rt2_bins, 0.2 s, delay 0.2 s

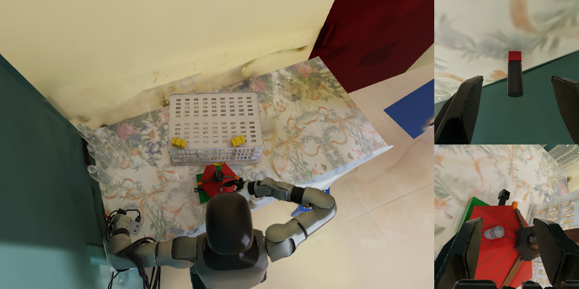R 216 -8 195, 12 82 -55, 77 28 58, 43. L 151 462 48, 19 46 -87, -92 38 0, 60. Camera -43 47 1163, 43 -3 -90, -6 -100 0

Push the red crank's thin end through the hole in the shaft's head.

0 128 128 128 128 128 128 119 129 130 125 128 128 128 66
